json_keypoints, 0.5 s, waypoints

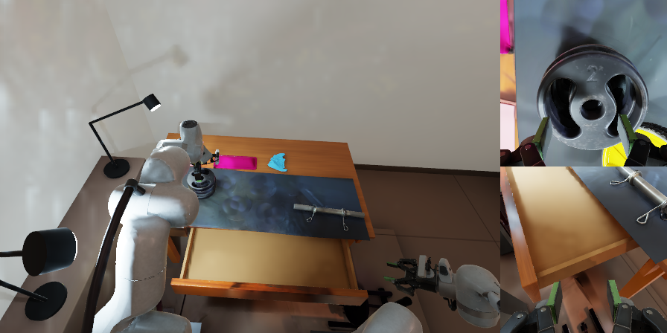R 295 -536 65, 38 74 -55, 91 -41 6, 57. L 710 323 105, 2 1 -100, -98 -18 -2, 80. Camera -64 44 1097, 65 2 -76, 6 -100 3
{"right": {"points": [250.1, -625.3, 130.7, 260.1, -520.0, 62.0, 330.5, -552.0, 67.1]}, "left": {"points": [707.5, 321.7, 225.3, 660.7, 313.4, 104.2, 759.4, 331.8, 106.5]}}

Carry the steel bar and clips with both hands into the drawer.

{"right": {"points": [329.7, -601.3, 171.0, 326.6, -512.0, 82.0, 400.3, -535.6, 89.7]}, "left": {"points": [690.5, 278.4, 249.2, 642.0, 269.4, 128.7, 741.5, 285.3, 129.6]}}
